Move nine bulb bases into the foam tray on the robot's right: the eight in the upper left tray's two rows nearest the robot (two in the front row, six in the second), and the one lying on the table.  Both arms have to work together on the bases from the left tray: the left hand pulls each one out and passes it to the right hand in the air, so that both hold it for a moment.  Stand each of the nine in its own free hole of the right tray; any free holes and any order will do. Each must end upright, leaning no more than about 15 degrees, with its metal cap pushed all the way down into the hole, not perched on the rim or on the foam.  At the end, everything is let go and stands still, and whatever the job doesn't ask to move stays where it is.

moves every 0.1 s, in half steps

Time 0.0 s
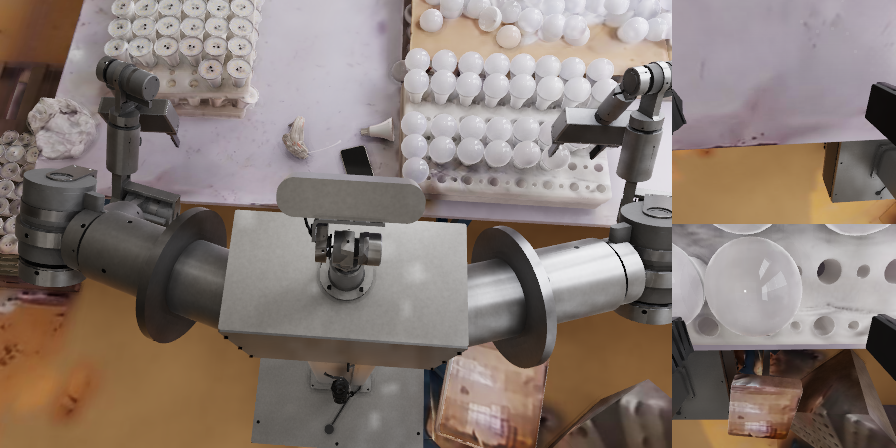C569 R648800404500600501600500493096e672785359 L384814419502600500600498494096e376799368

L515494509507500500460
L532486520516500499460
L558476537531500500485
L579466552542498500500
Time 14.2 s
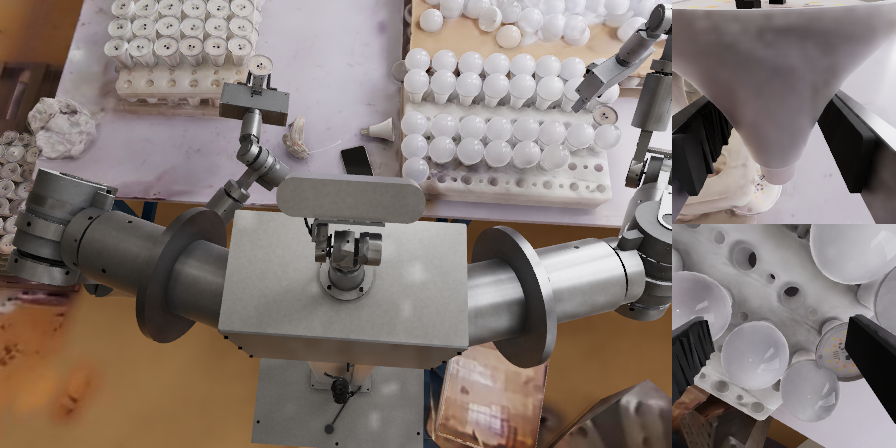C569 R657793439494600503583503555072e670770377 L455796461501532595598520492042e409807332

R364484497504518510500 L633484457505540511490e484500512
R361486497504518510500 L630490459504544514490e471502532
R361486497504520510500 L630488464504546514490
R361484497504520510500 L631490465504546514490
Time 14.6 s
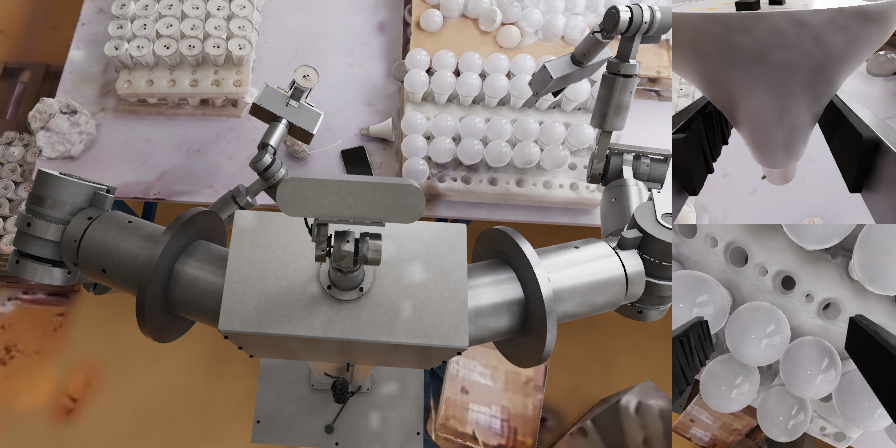C569 R627789438488599508591508541072e651774381 L485794452531531590587530460042e407806338

R359484496505518511500 L631490465506546513490
R360484495505518511500 L625490467506546513490
R360484495504520510500 L619490468504544514490e503482569
R361484497504520510500 L588492478504530510490
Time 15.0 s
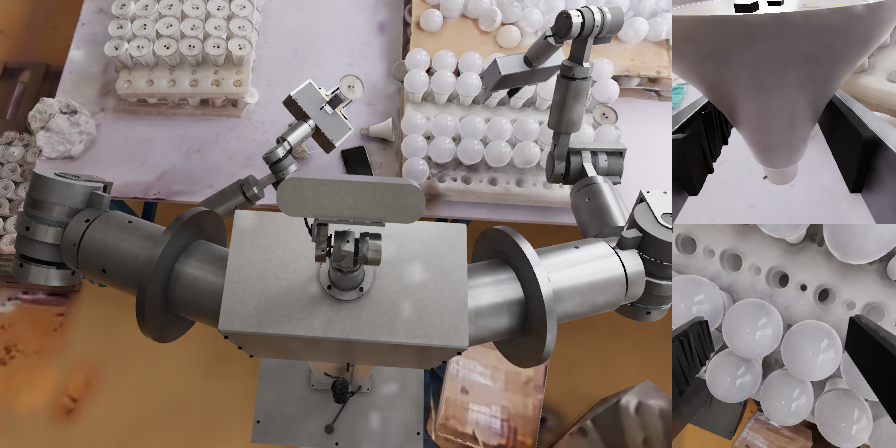C569 R597786437482598513596514526072e629775383 L511792445556533576566539436042e408803348

R360484495502518511500 L555492487503520505490
R362484494502518511500 L526496493502510503490
R358484494504518510500 L504498500
R362484494504520510500
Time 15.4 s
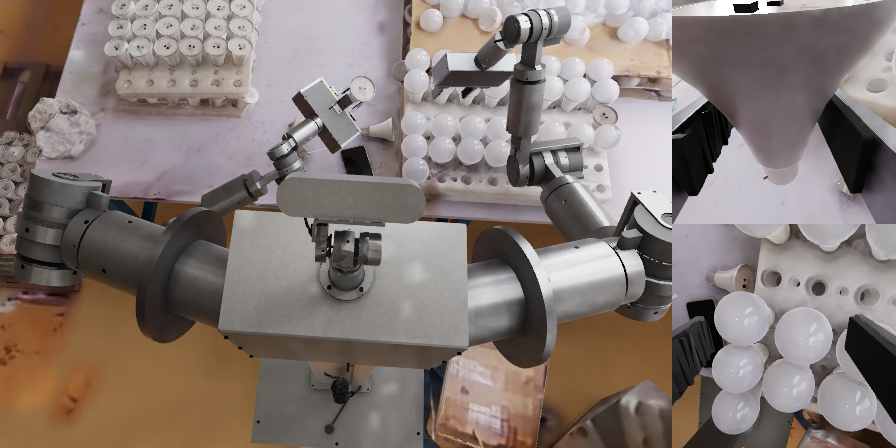C569 R571783437478596518597520513072e609774381 L517791444560533573561541432042e409802352

R361482492504520510500
R362482494504520510500
R363482496504520510500
R366476496504510510500
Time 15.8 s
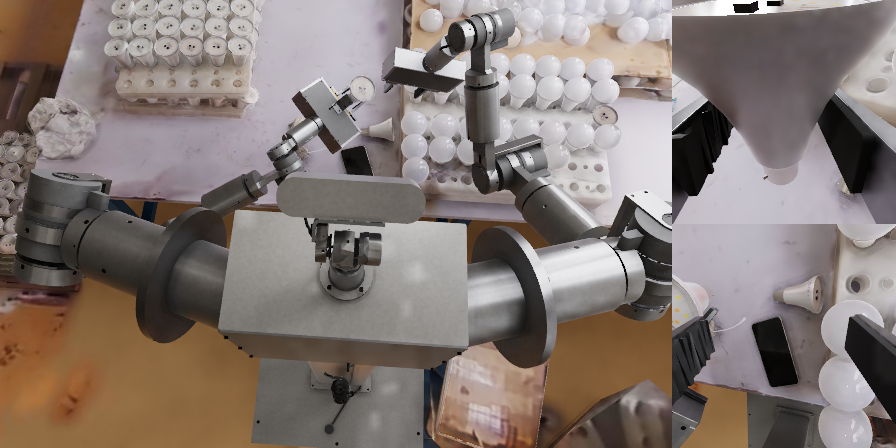C569 R537779437474593525596528497072e587769375 L517791444560533573561541432042e409802352

R372472499505500508500
R409480502506500506500
R440486502
R472492501
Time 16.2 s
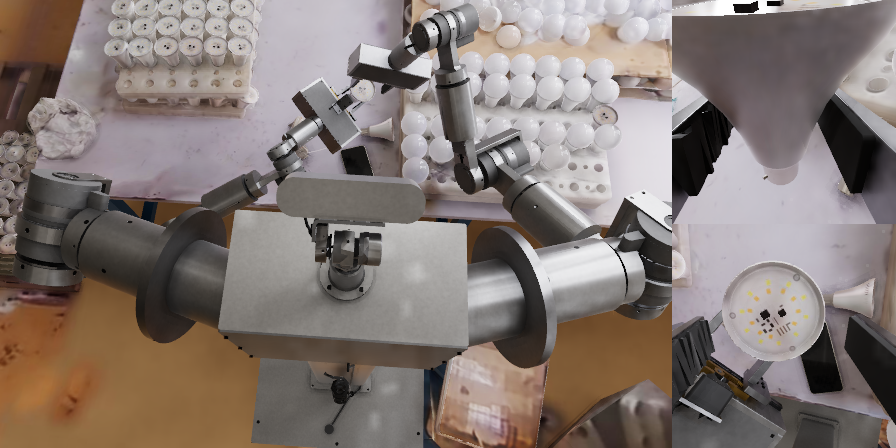C569 R520775437471591528595531498072e577764373 L517791444560533573561541432042e409802352

R494496499
hold
hold
R495516508498498501506
R490530514495498503506
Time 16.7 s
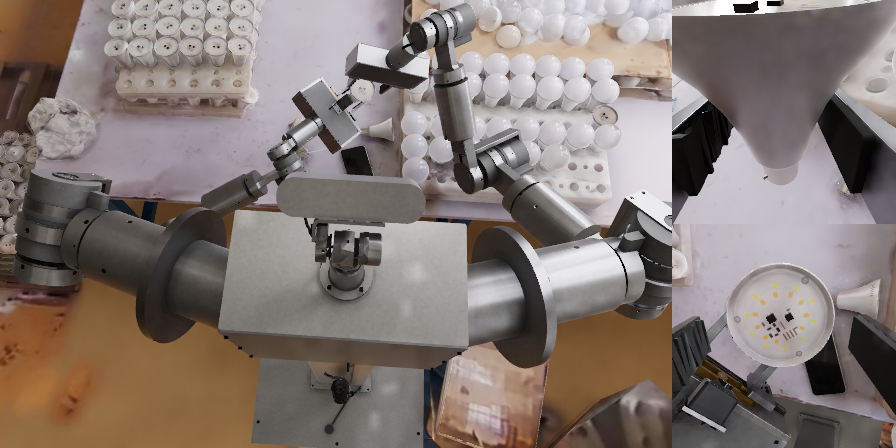C569 R518777438470591527595532498077e577763373 L517791444560533573561541432042e409802352

R490534514494498501500
R490534514493498500500
R494520506
hold
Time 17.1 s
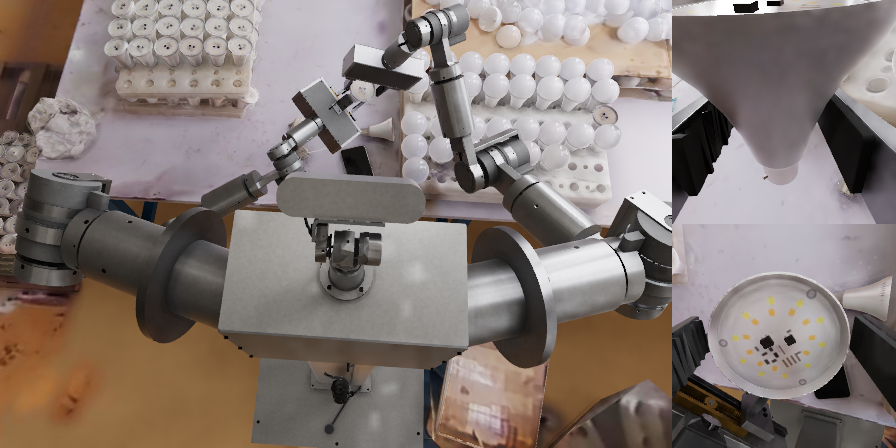C569 R517782440469592523595532497078e577763373 L517791444560533573561541432042e409802352

hold
hold
R500500500500500500495
R500502500500500500495
R500502500500500500492
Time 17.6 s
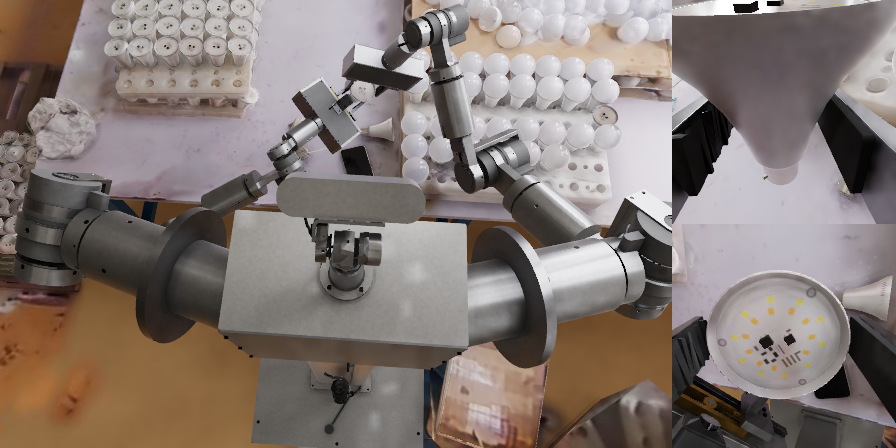C569 R517782440469592523595532497071e577763373 L517791444560533573561541432042e409802352

R500500500500500500492
R500500500500500500492
R500502500500500500492
R500502500500500500492
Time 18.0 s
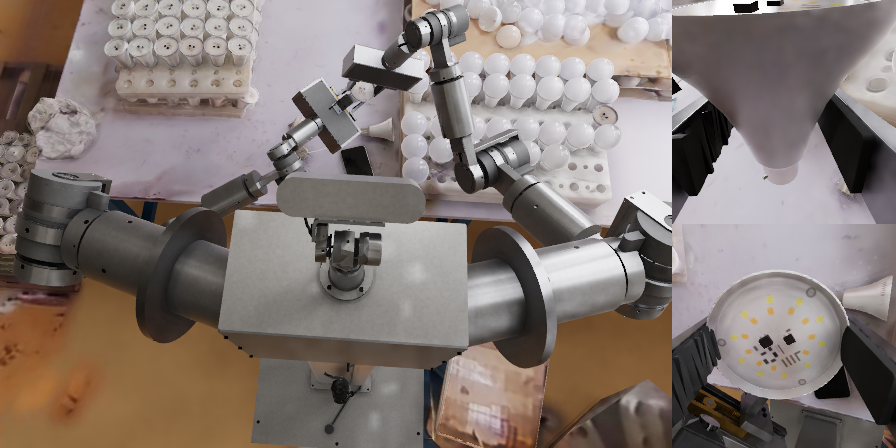C569 R517782440469592523595532497061e577763373 L516791444560533573561541432042e409802352

R500500500500500500495
R501500502500500500492
R501500502500500500495
R500500500500500500495 L500500500500500500528
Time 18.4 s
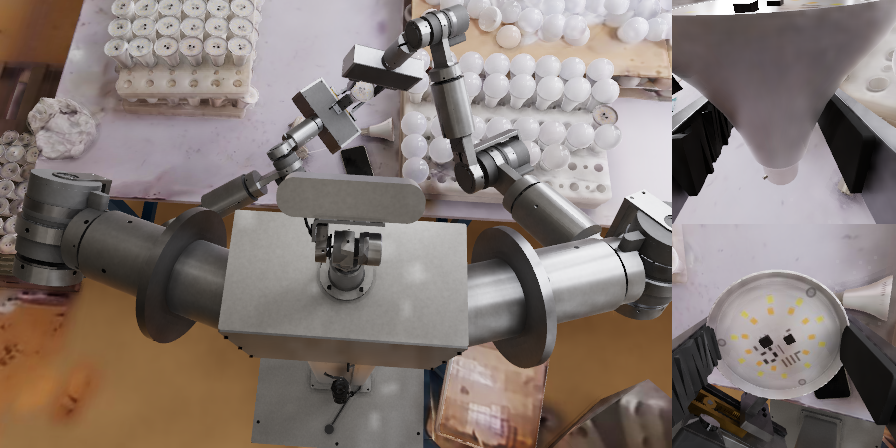C569 R517783440469592523595532497061e577763373 L517791444560533573561541432046e408802352

R500500500500500500495 L499500498500500500528
R500500500500500500506 L488492484500500500520
L477486470
R520500506501496497500 L435486467499496498500
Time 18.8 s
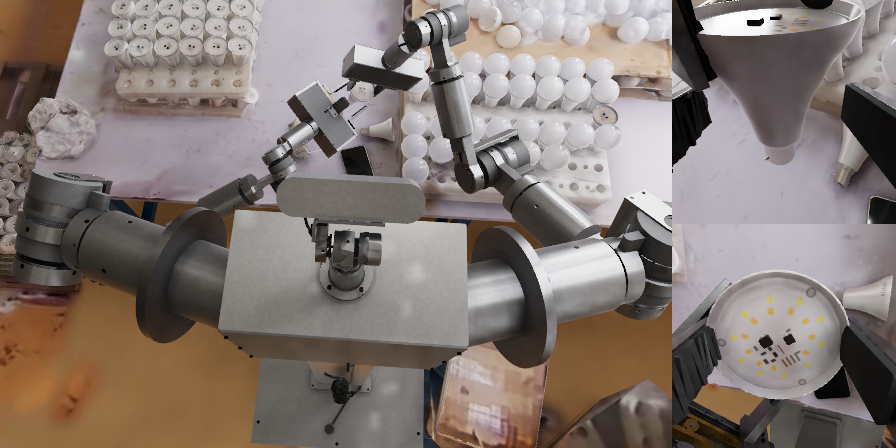C569 R518783440470592523595532498061e578763374 L512789439559533574562540432069e405804349

R540502511500492496500 L397488467498492497500
R574502520496486490500 L378502493496486493500
R604502527496482486500 L369512516496482490500
R620502529498480485500 L367514521496482490500
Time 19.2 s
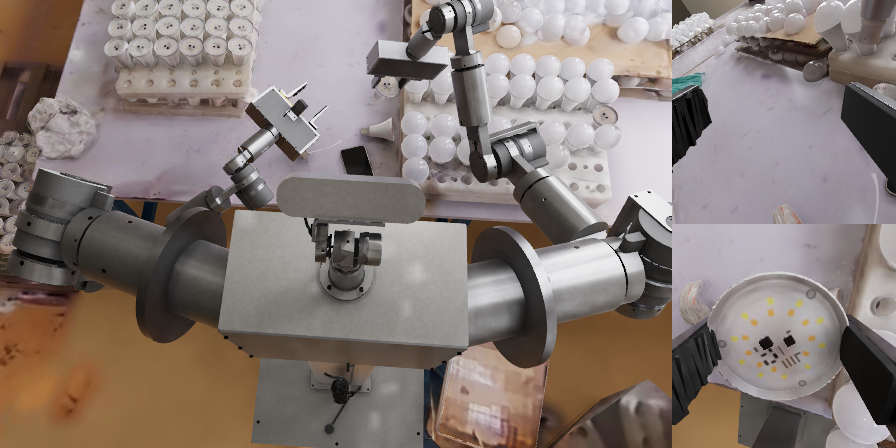C569 R536783444475595517597524510061e588763380 L485789439553531579571535439070e389808340

R631506525497478483500 L366516522495482492500
R631506517497480488500 L365516525495480492500
R631506510497482492500 L364516524496480490500
R633510502497482492500 L366514522497482492500
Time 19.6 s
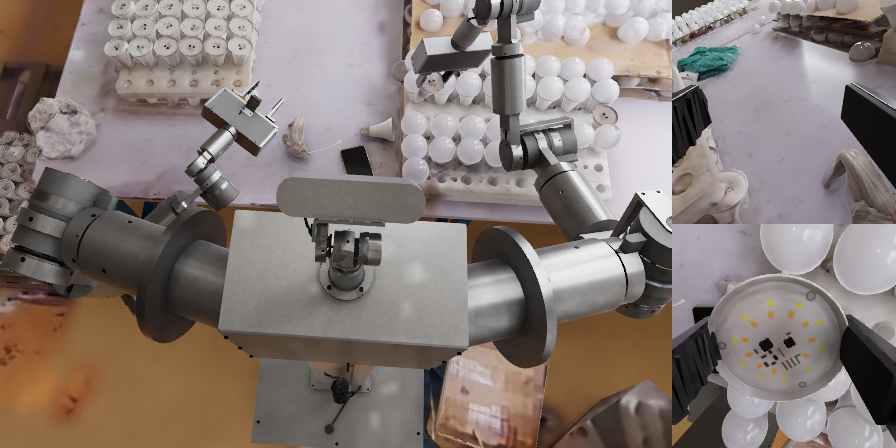C569 R560784447480597512596516523061e603765386 L459791444545530584580528448070e375809332

R633512497497482492500 L366516522496482493500
R632512496497482492500 L367514524495482492500
R632512493499482494500 L364514524496482490500
R634512492499484494500 L362514525496480490500
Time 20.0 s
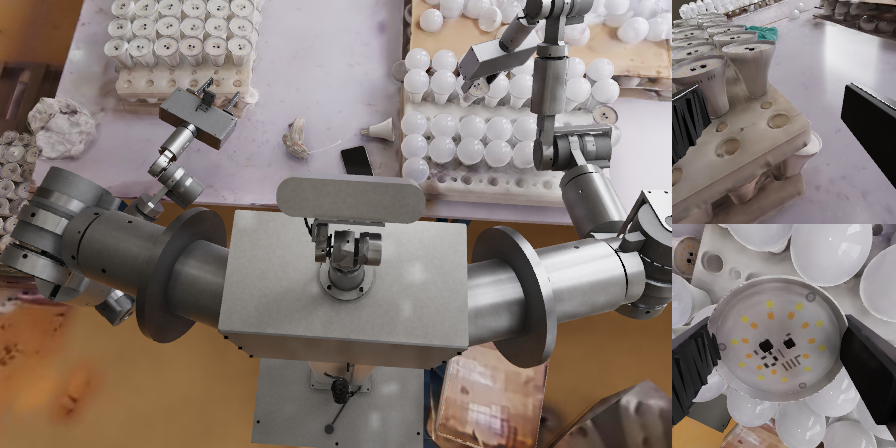C569 R589787445484598508592512538061e622769388 L430794449535529589589521459070e359807324

R632512493499484491500e584510495 L364516524495480492500
R631512494497482492500e585508492 L366514522496482490500
R631512491497482492500 L366514522496482490500
R631510491497484492500 L366514522495480492500
